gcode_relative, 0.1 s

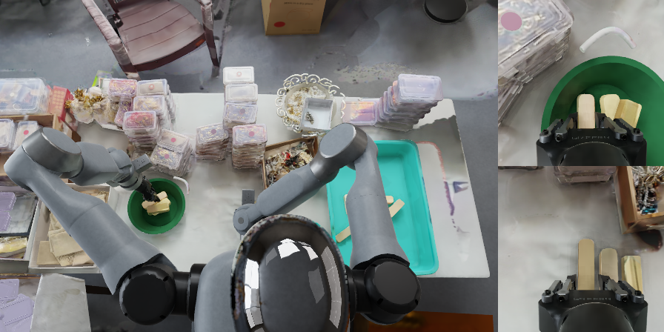R 289 39 18, 29 1 -96, -1 -100 -1, 35. L 347 373 26, -6 -24 -97, -84 -51 18, 27. Camera -19 49 1329, 35 -1 -94, 0 -100 1

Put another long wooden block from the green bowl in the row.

T1 G91 G1 X0.0 Y0.0 Z0.0 A0.0 B0.0 C0.0 S41.6
T2 G91 G1 X0.1 Y-2.0 Z0.9 A-0.1 B0.1 C0.1 S0.0
